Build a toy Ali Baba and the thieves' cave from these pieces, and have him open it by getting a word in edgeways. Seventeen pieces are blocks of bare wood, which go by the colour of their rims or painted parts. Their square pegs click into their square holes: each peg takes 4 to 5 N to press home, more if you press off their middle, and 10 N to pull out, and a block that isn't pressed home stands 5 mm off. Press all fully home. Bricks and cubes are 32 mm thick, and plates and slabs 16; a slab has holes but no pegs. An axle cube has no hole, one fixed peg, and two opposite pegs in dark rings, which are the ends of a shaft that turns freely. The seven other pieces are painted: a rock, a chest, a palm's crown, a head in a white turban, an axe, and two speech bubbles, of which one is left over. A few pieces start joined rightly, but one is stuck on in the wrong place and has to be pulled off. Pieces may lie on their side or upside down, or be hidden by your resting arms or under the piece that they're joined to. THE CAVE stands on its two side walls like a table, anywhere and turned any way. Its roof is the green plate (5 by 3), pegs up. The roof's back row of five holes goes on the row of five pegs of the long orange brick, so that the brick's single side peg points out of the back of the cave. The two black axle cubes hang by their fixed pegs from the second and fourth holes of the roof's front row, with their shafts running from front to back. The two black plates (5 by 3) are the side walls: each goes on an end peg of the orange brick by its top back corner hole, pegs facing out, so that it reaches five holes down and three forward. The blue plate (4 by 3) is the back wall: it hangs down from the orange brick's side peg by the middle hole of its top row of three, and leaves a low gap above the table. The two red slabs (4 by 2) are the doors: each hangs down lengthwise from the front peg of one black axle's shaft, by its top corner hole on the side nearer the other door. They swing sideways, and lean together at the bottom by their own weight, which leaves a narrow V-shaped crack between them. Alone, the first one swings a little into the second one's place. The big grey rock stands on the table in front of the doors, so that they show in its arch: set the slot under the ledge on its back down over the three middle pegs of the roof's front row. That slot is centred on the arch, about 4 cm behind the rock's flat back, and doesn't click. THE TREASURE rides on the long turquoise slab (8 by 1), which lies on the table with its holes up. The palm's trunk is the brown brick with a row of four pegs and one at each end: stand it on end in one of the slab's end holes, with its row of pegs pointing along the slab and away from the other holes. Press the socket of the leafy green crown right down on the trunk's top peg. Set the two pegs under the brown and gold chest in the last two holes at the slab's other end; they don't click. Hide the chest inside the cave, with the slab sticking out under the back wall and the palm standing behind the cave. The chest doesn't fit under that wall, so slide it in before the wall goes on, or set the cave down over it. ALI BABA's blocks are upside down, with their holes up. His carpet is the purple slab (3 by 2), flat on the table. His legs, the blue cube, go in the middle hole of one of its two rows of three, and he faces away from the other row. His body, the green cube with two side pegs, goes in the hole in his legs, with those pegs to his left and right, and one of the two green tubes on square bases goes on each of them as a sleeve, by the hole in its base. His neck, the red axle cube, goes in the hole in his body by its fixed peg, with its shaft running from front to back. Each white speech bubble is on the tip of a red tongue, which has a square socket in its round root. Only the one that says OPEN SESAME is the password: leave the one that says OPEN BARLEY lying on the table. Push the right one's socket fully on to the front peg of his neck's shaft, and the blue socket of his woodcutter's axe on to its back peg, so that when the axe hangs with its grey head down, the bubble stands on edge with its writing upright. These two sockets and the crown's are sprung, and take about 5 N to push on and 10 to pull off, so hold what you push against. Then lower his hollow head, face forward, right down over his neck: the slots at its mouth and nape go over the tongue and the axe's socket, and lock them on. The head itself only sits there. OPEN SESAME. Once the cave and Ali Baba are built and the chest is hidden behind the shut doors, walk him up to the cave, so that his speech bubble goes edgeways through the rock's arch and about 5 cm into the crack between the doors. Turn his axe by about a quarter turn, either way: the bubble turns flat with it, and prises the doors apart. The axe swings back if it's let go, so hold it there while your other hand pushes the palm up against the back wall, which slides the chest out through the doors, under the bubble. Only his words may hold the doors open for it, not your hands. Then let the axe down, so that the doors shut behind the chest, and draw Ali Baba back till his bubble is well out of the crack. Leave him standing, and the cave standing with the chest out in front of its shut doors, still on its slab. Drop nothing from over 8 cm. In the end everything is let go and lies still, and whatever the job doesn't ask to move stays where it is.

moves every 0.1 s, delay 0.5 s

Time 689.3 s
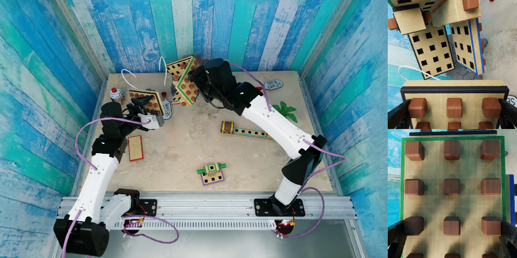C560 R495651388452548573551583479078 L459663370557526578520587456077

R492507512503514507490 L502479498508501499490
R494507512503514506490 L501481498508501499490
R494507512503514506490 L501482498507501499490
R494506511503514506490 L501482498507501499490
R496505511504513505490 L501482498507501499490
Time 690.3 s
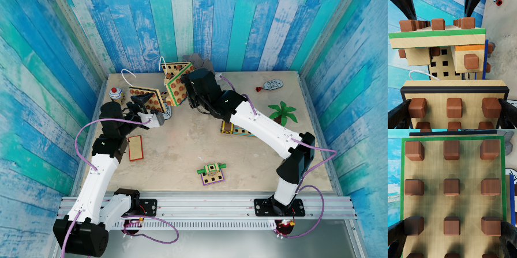C560 R487655387456544578527589465078 L460659370558521578522589460077

R501501512505509500490 L501494500
R501501512505509500490 L501495500
R501501512505509500490 L501496500
R501501512505509500490 L501497499
R501501512505509500490 L501498499
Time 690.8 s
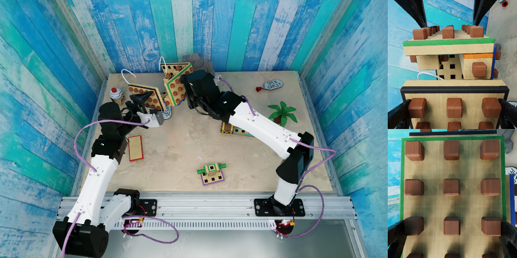C560 R487656387456544579525590464078 L460656370559517579522591464077

R501501512505508500490 L501498499
R501501512505508499490 L501498499
R502501511505508499490 L501498499
R503500509505507499490 L501498499
R503498508505507500490 L501498499
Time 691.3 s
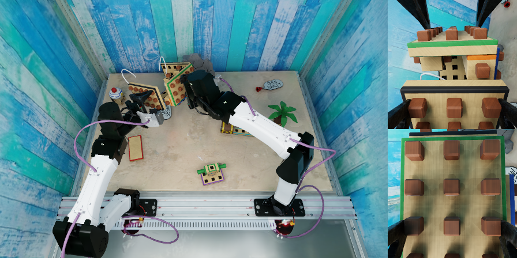C560 R487656387457544579524590463077 L460656370559516579522591465077

R503498508505507500490 L501498499
R503499508504507499490
R503499508504507499490
R503499507504507499490
R503498507504507499490
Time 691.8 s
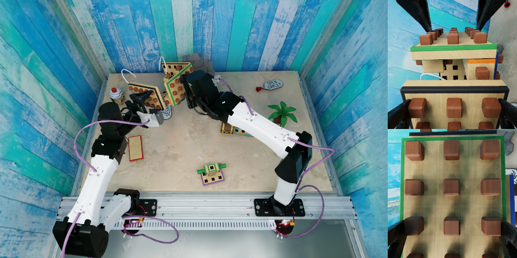C560 R486656388458543580524590464077 L460655370559515579523591466077

R503499507504507499490
R503499507504506499490
R503499508504507499490
R503499508504507499490
R503499508504507499490
R503499508504506499490
R503498508504506499490
R503498507504506500490
R504498506504506500490
R503497506504505500490
R503498506503505499490
